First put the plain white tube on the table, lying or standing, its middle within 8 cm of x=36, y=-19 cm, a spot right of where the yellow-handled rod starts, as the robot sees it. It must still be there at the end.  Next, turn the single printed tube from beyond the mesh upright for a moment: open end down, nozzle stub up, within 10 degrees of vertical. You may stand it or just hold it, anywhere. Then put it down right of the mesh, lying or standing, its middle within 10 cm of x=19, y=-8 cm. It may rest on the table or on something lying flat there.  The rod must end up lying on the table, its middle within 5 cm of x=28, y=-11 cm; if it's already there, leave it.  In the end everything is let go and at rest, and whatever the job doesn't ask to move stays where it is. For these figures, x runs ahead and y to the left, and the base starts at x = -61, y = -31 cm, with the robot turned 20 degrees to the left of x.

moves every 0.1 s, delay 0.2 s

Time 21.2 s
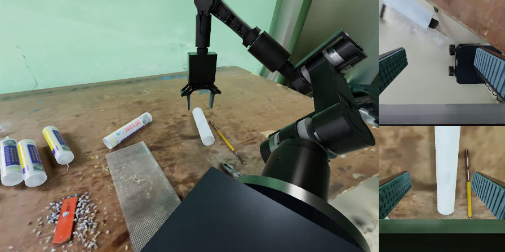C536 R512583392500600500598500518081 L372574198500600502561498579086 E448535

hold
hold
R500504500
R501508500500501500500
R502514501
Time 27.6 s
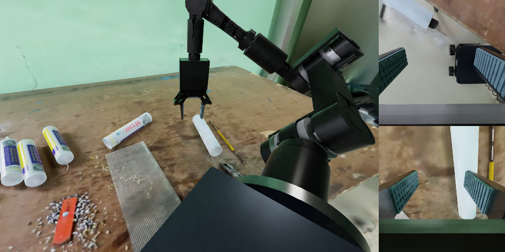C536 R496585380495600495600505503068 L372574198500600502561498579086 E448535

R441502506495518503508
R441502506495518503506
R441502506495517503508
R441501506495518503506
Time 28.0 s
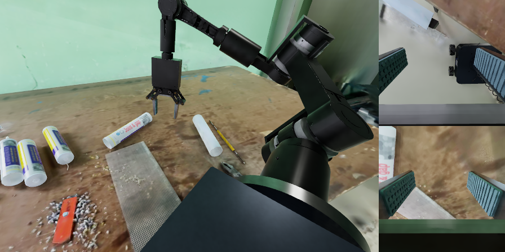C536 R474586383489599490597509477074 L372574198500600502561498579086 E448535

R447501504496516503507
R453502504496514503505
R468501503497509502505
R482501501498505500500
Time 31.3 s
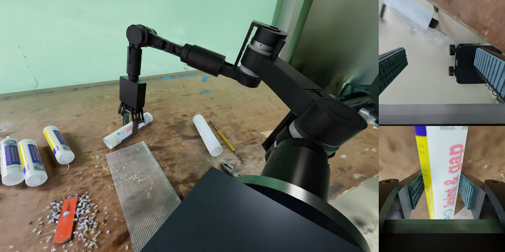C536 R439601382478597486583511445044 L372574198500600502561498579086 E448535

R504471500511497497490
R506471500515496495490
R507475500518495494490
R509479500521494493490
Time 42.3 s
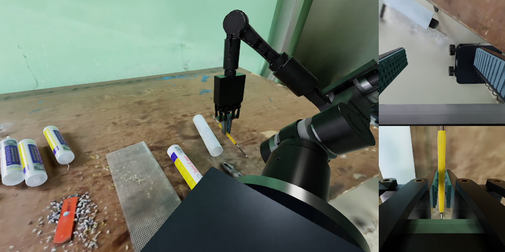C536 R535593373505599489594499533009 L372574198500600502561498579086 E448535

R500486500
R500494500
hold
hold
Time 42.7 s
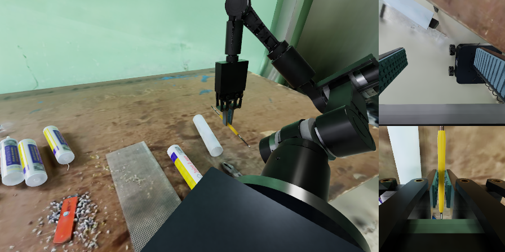C536 R535585373504599489594499533009 L372574198500600502561498579086 E448535

hold
R495500497
R491500494
R481500487500497500491
R471499481500496500491
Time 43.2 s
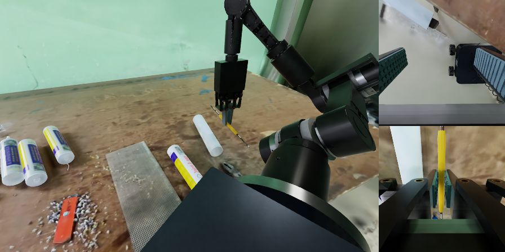C536 R534585371504599489595500533009 L372574198500600502561498579086 E448535

R463499474500495500491
R457500470500495500491
R460503473500495500491
R464506475501495499491
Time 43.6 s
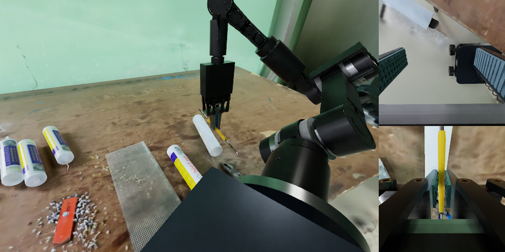C536 R518585361504599489593500538009 L372574198500600502561498579086 E448535

R474512482501496499491
R484518488
R492524495
R498528499
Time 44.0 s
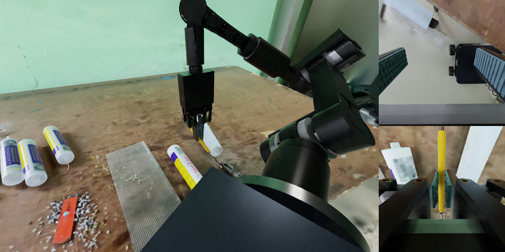C536 R506589352505599490590499543009 L372574197500600502561498579086 E448535

R500527500
R501524500
R501518500
R500513500
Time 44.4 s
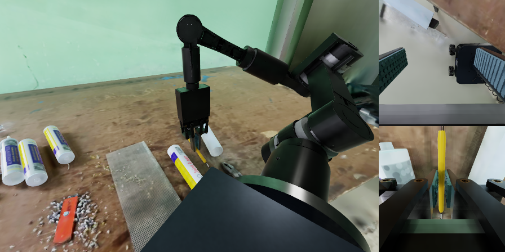C536 R506601352506599490590499543009 L372574198500600502561498579086 E448535

R500508500
R500504500
R500501500500500500521
R500500500500500500521
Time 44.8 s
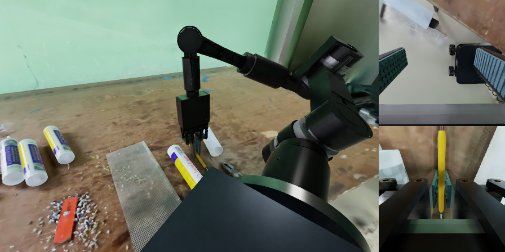C536 R506604352506599490590499543009 L372574198500600502561498579086 E448535

R500500500500499500519
R500501500500499500506
hold
hold
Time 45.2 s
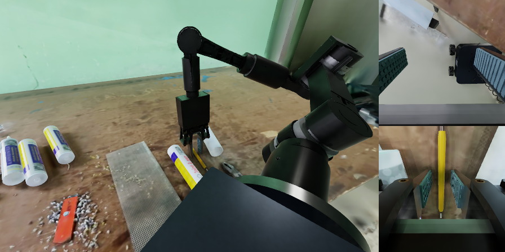C536 R506604352506599490590499543028 L372574198500600502561498579086 E448535

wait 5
R499494501
R499488502
R499475503
R499464504
R505455507502500502521
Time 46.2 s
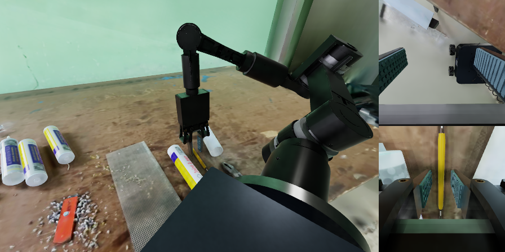C536 R506599353506599490590499544028 L372574198500600502561498579086 E448535

R511450509504500503521
R514457509505501503540
R517464509506500503529
R514476507505500503529
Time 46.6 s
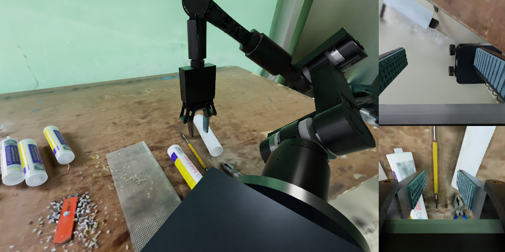C536 R510580356503600495590499543055 L372574198500600502561498579086 E448535

R509486504503500502515
R504494502502500501509
hold
hold
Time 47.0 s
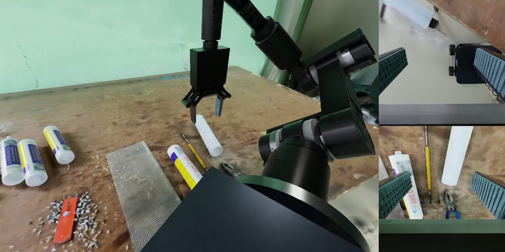C536 R514573358500600500590500543081 L372574198500600502561498579086 E448535

hold
hold
hold
hold
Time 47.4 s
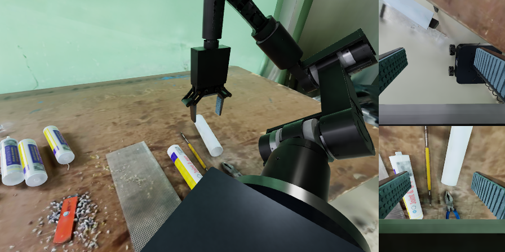C536 R514573358500600500590500543082 L372574198500600502561498579086 E448535

hold
hold
hold
hold
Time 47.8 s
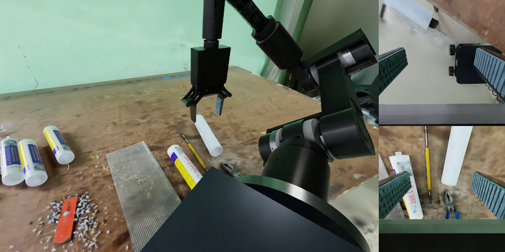C536 R514573358500600500590500543082 L372574198500600502561498579086 E448535

hold
hold
hold
hold
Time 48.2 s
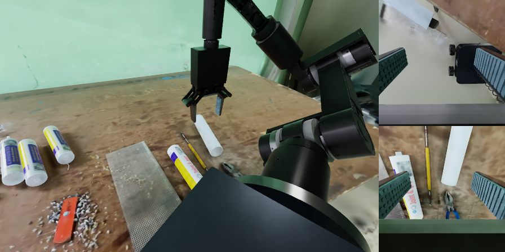C536 R514573358500600500590500543082 L372574198500600502561498579086 E448535

done
